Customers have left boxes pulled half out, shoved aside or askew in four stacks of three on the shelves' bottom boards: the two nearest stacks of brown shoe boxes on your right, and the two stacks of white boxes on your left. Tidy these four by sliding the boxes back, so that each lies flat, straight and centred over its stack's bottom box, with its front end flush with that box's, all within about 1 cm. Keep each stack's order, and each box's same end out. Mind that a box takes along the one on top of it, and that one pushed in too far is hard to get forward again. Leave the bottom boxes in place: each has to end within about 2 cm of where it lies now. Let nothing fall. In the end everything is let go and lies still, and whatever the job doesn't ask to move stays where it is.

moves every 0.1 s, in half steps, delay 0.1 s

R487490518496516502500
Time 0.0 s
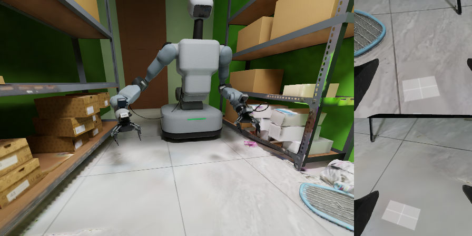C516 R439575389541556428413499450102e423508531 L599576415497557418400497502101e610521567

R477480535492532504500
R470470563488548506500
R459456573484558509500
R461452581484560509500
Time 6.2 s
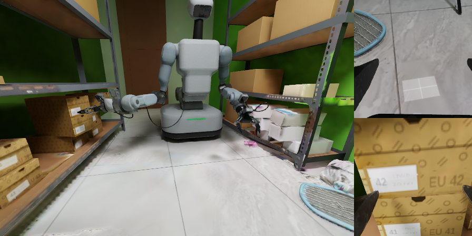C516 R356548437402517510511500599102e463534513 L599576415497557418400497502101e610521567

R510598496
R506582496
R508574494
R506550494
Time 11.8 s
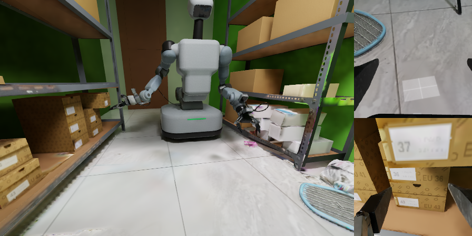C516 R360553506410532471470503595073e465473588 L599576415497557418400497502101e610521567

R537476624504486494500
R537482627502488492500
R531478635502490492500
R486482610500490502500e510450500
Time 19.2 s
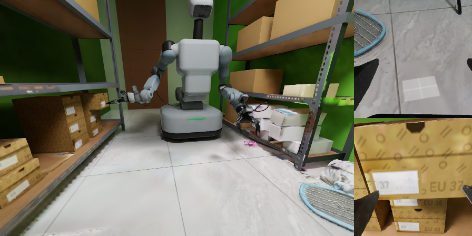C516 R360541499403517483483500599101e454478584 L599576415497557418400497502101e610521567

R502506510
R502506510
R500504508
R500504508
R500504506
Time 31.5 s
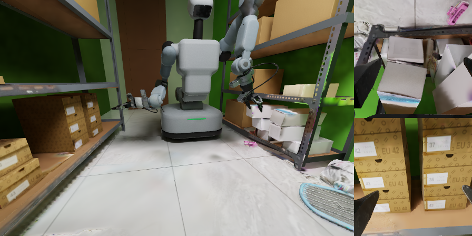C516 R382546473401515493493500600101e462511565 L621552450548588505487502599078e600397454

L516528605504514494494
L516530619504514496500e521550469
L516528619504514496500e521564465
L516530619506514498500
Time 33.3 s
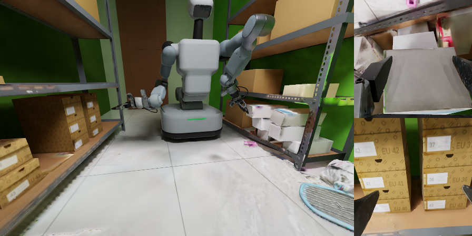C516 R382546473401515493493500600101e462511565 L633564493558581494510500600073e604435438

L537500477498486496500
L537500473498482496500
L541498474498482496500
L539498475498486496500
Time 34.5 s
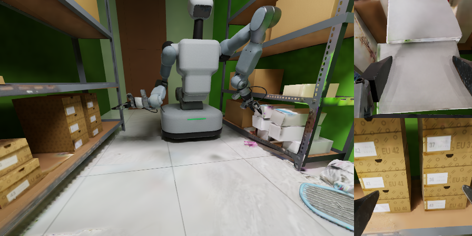C516 R382546473401515493493500600101e462511565 L652564488564577506490500600073e613425443

hold
hold
L478500495
L454500492
L456548490
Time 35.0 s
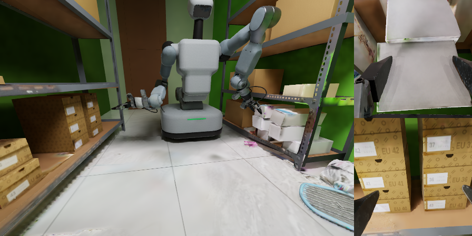C516 R382546473401515493493500600101e462511565 L650564487565576507489500599073e613427442

L474594499500502504500
L488604502
L490592500500500504500
L492566498
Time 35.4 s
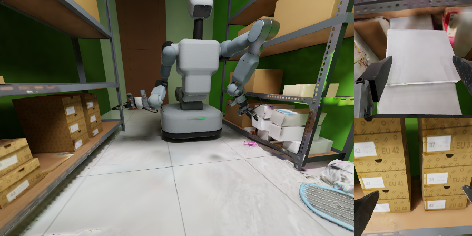C516 R382546473401515493493500600101e462511565 L646579487563577507490500599073e611441439

L494544498
L496522498
L496510498
L498502498
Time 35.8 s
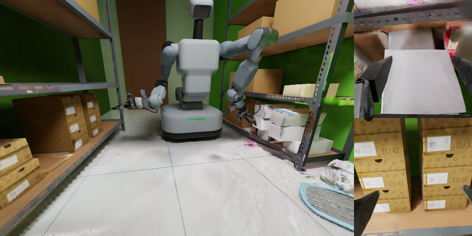C516 R382546473401515493493500600101e462511565 L645587488563578507490500599073e611449439

L496502498
L498502496
L498502496
L498500498
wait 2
L522500501
L546500504500500498500
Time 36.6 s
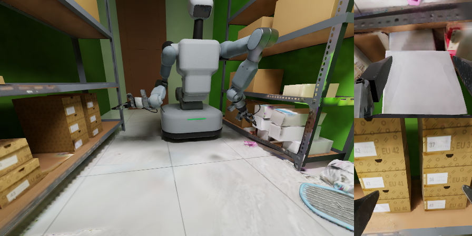C516 R382546473401515493493500600101e462511565 L645587487562578506490500599073e612449439

L558496508500498494500
L546498504500498494500
L540500504500496496500
L542498502500496496500
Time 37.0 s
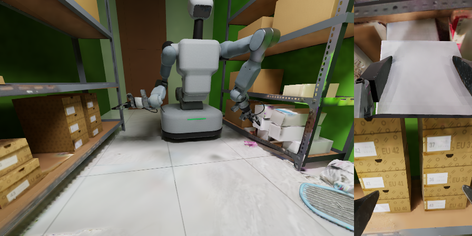C516 R382546473401515493493500600101e462511565 L654587488563577507489500599073e615449440

L546496502500496494500
L544496500500496496500
L540498500500496496500
L540496500500496496500
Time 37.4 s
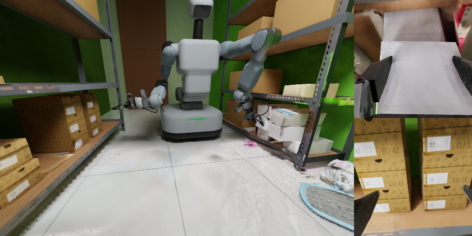C516 R382546473401515493493500600101e462511565 L661587488565576509486500599073e617449441

L530496499
L524496501
L516496501
L512496500e512496504
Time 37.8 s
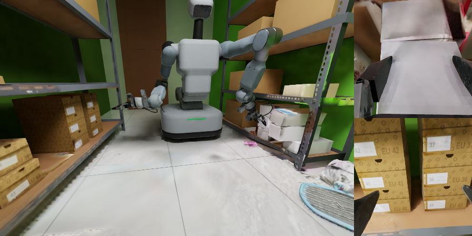C516 R382546473401515493493500600101e462511565 L664587488565576509485500599073e619448441

L508496500
L506498500
L504500500
L504500500
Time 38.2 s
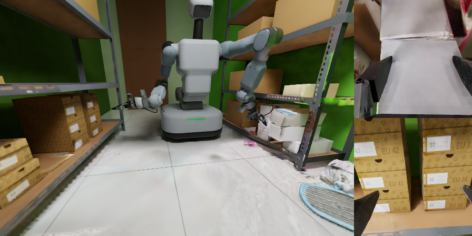C516 R382546473401515493493500600101e462511565 L665587488565575509485500599073e619448441

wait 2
L478498497
L454498492
L431504479494514500460
L425504469486528499460
L437506460486534499460
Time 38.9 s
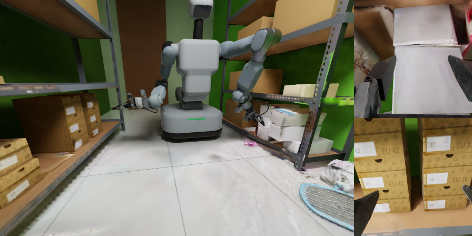C516 R382546473401515493493500600101e462511565 L656586482568574498495507600044e615451440

L458506444486534497460
L473506427482534495468
L477506421482534497481
L483506431486528497500
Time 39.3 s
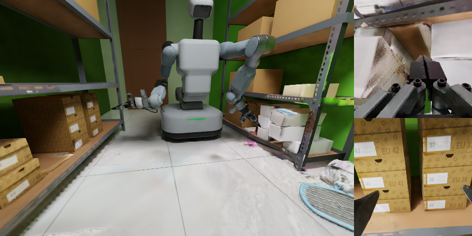C516 R382546473401515493493500600101e462511565 L649587468566570473519519596000e608458438

L488502440488524496500
L492502456490518498500e500516502
L495502472494512498500e506512502
L498502490
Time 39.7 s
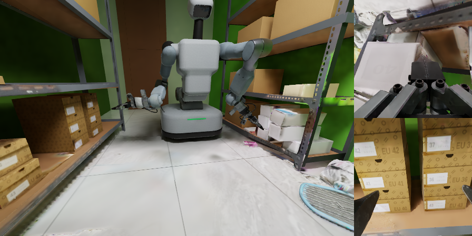C516 R382546473401515493493500600101e462511565 L648587458563566460532525592000e605461438

L494504496
L494502500
L494502500
L496502500
L496502500
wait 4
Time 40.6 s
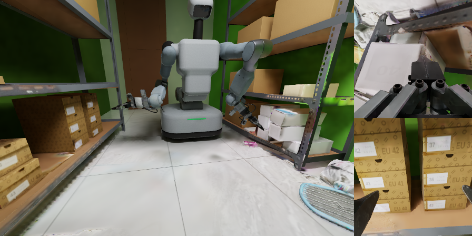C516 R382546473401515493493500600101e462511565 L647588457563566459533525591000e606463438

hold
L522500501498500498500
L546500500498498494500
L582498499496496488500
L596498496495498486500
L604496496495496486500
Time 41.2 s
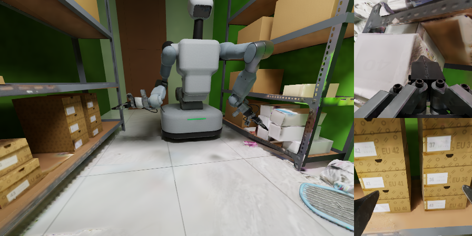C516 R382546473401515493493500600101e462511565 L657588457566562458533526591000e609464439

L604496496495496486500
L580496495496498488500e535514515
L556498498498498490500e530510513
L531498485
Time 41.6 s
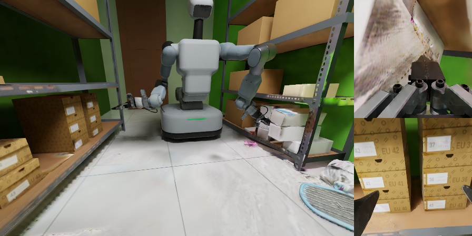C516 R382546473401515493493500600101e462511565 L674588456572556458533525591000e615467442

L519498471
L516496461
L514494456
L512494448
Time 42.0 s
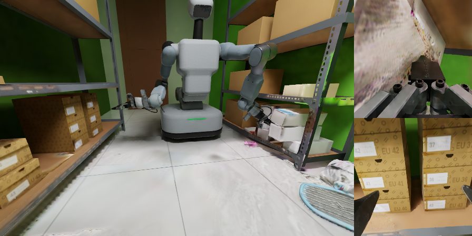C516 R382546473401515493493500600101e462511565 L678588452573555460532524592000e616466442

L512494448
L512494458
L509492466e506488500
L505494480e508492502
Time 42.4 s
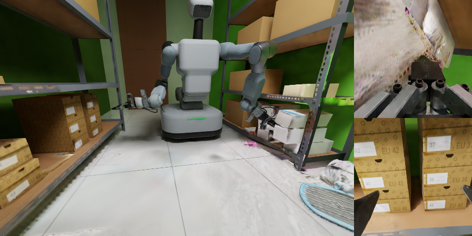C516 R382546473401515493493500600101e462511565 L679588446573555459533524591000e614464441

L505494486
L502496492
L502496492
L502496492
L502496492
L502496492
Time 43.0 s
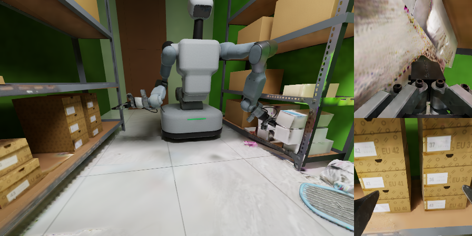C516 R382546473401515493493500600101e462511565 L679588445573555459533524591000e615463441

L502496494
hold
hold
hold
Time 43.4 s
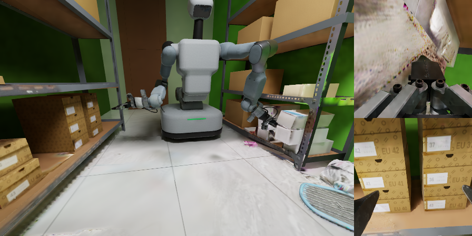C516 R382546473401515493493500600101e462511565 L679587444573554458533525591000e615463441

hold
L494500512
L485500523
L439504514506502510500
L396508500509504520500
L375504481509506526500
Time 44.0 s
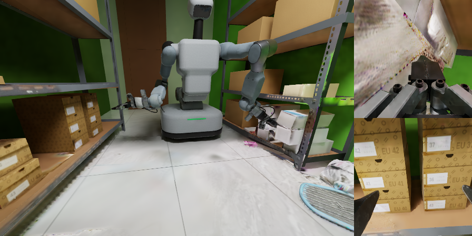C516 R382546473401515493493500600101e462511565 L672587445570557458534525591000e613461440

L378504487511506524500e482444491
L400502490509506520500e490454496
L418502495505502518500
L444502494511486514540
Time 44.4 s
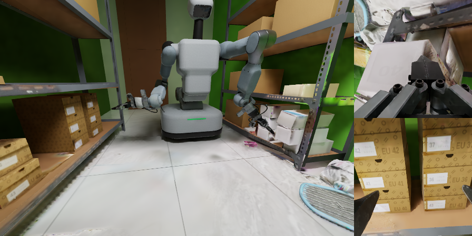C516 R382546473401515493493500600101e462511565 L651588440559569458534526590000e608450438

L458504490519472515540
L479498461518468511540
L496494450516464507540e498448506
L504494444516464503533e504468504
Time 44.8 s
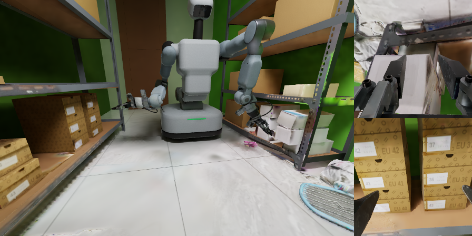C516 R382546473401515493493500600101e462511565 L645588437559579483510513599050e604440437

L506496442516462501522
L508498446512468500509
L506500448510474500500
L505502470508480500500e510514500
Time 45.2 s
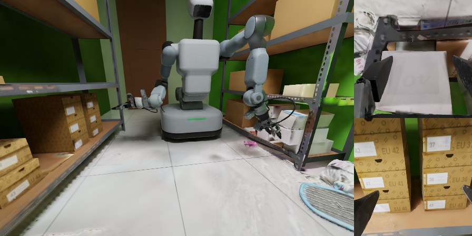C516 R382546473401515493493500600101e462511565 L647587428560579507486502599072e603437438

L505502476506488500500e516514501
L498506498504492502500
L494506500
L496506510
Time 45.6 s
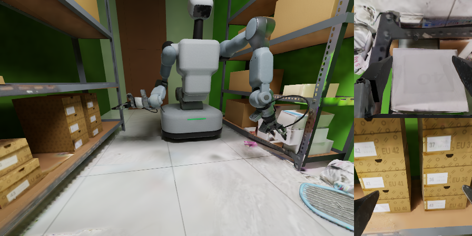C516 R382546473401515493493500600101e462511565 L648587424560579511481501598072e604438437

L496504510
L496504510
L496504510
L496504510
L498502506
L498502504
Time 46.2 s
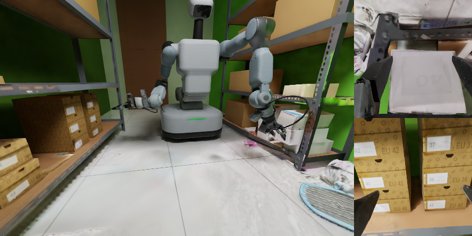C516 R382546473401515493493500600101e462511565 L648587425560579512480500598072e604439437

hold
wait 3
L522500511500508498500
L543500522500518496500
L551498526502512494500
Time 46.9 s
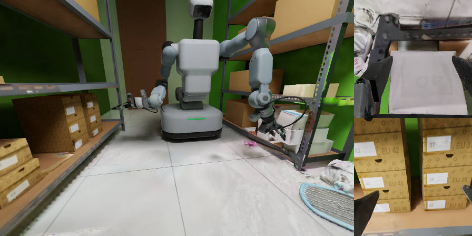C516 R382546473401515493493500600101e462511565 L651588427561579508487501599072e606439438

L543496518
L538498503500500496500e530504507
L540498502e532506507
L540498504500496496500
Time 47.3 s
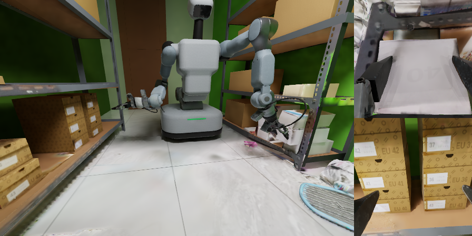C516 R382546473401515493493500600101e462511565 L657588429563578508488500599072e609439439

L540498504
L546496506500498494500
L548496506500498494500
L546496506
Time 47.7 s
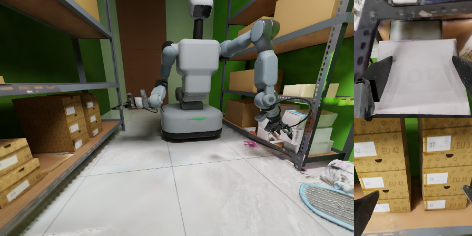C516 R382546473401515493493500600101e462511565 L664588430564577509487500599072e613440440

L548496504e530504509
L546494504e530504509
L538496503
L528496503
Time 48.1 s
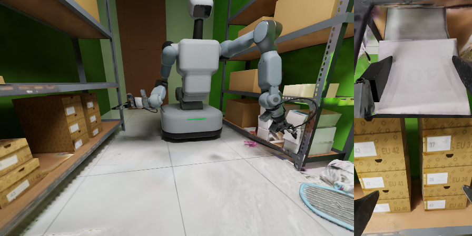C516 R382546473401515493493500600101e462511565 L670588431564576509486500599072e616441441

L526496503
L520496501
L514496499
L512496500
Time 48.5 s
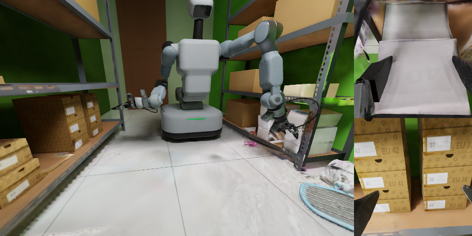C516 R382546473401515493493500600101e462511565 L672588431564576509486500599072e618441441

L512496500
L512496500
L508496498
L504498498
